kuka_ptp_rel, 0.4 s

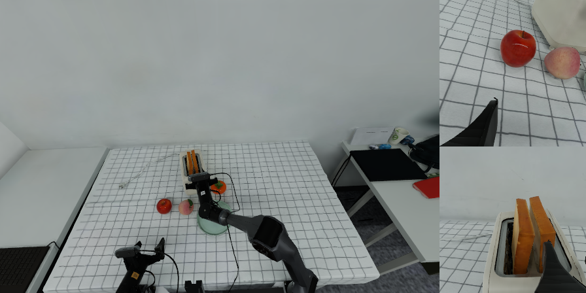R joints 54 120 -84 67 -46 -48, 446 80 216, 97 22 -13, 22 -97 -4, 29. L joints -3 0 -1 -8 29 -9, 166 275 126, 90 -11 -41, 0 -97 26, 100. Camera -98 -25 942, 70 0 -72, -3 -100 -3

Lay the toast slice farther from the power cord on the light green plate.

R: PTP_REL {A1 -0.12, A2 1.90, A3 -0.61, A4 -1.18, A5 -0.35, A6 1.62}
R: GRIP(30.1)
